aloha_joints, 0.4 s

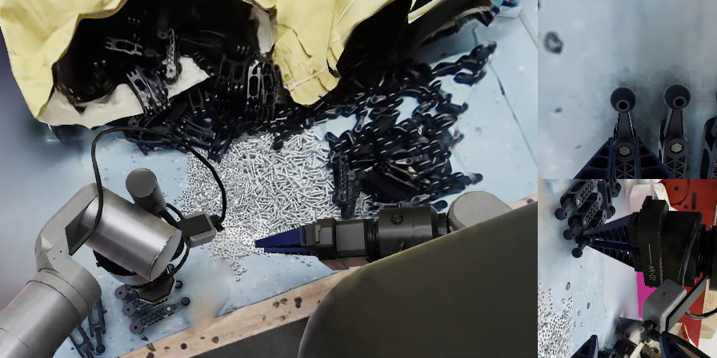R joints -3 -19 19 -76 74 -52 -112, 299 -6 130, 28 91 -30, 9 29 95, 40. L joints -47 32 -65 -69 51 66 123, 342 166 21, 0 0 -100, -99 -11 0, 14. Camera 126 56 998, 29 -11 -95, -36 -93 0
[-0.821, 0.555, -1.135, -1.201, 0.886, 1.148, 2.152, 0.13, -0.049, -0.337, 0.330, -1.319, 1.291, -0.901, -1.963, 0.38]

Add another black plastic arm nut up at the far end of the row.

[-0.821, 0.552, -1.140, -1.200, 0.878, 1.152, 2.144, 0.28, -0.049, -0.337, 0.330, -1.319, 1.291, -0.901, -1.963, 0.39]
